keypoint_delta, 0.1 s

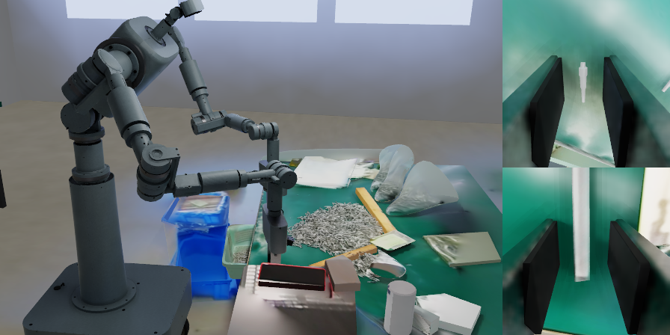R 66 807 1357, 0 100 0, 15 0 -99, 29. L 77 808 1746, 1 100 -1, 41 -2 -91, 24. Camera 821, 0 34 94, 100 0 0

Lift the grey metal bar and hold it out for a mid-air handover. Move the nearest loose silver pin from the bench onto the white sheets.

R500501499505500470496499529 L501501500489500522509499479
